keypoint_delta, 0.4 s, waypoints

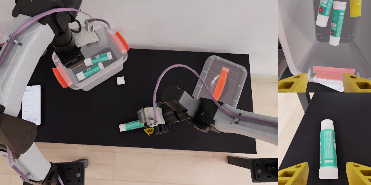R 25 713 66, -75 64 -17, -21 1 98, 46. L -216 597 265, -13 99 5, 54 11 -83, 42. Camera 771, 0 97 23, 100 0 0

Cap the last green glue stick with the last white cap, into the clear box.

R479534498497497499497497508 L532505470508504535488487527
